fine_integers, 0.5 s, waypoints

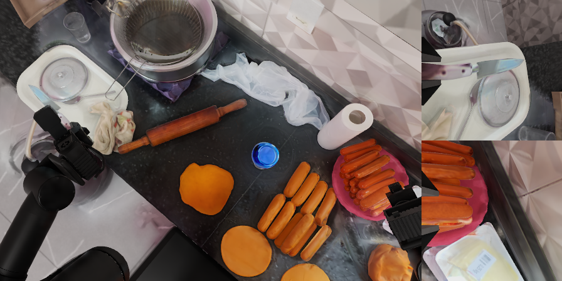R 572 -176 161, 46 -8 -88, -41 -90 -13, 35. L 159 620 94, 14 70 -70, 98 -21 -2, 22. Camera 204 134 1026, 20 16 -97, 64 -77 0
57228,-17596,16051,-29414,6839,-7551,3476,15929,62049,9391,-19658,-15675,-7972,2221

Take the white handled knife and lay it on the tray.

57309,-17793,16138,-29408,6848,-7562,3384,17767,64830,3353,-17445,-17676,-7230,0
